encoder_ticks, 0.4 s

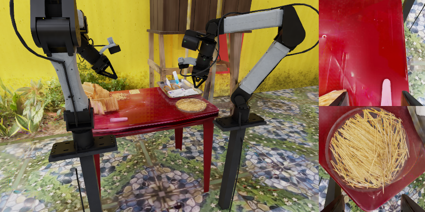R joints 52 62 53 -68 14 -8, 155 -177 142, 33 3 -94, 81 -52 27, 49. L joints -5 71 63 -76 42 81, 193 181 194, 2 -67 -74, -100 -4 1, 44. Camera -598 231 395, 88 -27 -40, -29 -96 0
2642,2749,2652,1271,2209,1952,49,1994,2854,2761,1179,2526,2969,44

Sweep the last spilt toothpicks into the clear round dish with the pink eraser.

2640,2757,2667,1285,2187,1949,50,1994,2853,2764,1177,2527,2969,45
